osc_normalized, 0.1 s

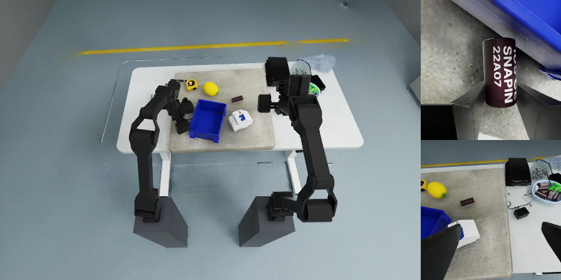R 354 -250 278, 77 0 -64, 0 -100 -1, 86. L 425 144 25, 5 -24 -97, -94 -35 4, 26. Camera -192 8 920, 50 0 -86, -1 -100 -1

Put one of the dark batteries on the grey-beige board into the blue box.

[0.000, 0.000, 0.000, 0.000, 0.000, 0.000, -1.00, -0.010, -0.001, 0.118, 0.001, 0.004, 0.001, 0.64]
